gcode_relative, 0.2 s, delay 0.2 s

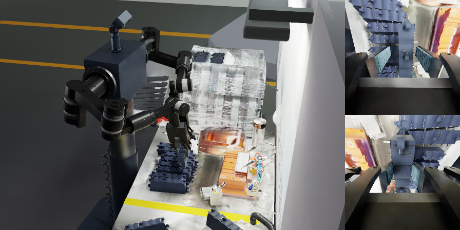R 409 -42 177, 9 28 -96, -98 -17 -14, 34. L 388 21 200, 11 16 -98, 98 17 14, 57. Base. Head 8 45. Camera 988 -1756 1425, -30 82 -49, 94 35 0

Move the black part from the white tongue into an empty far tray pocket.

T1 G91 G1 X0.0 Y0.0 Z0.0 A0.0 B0.0 C0.0 S28.6
T2 G91 G1 X0.8 Y1.6 Z-11.2 A0.0 B0.0 C0.0 S56.3
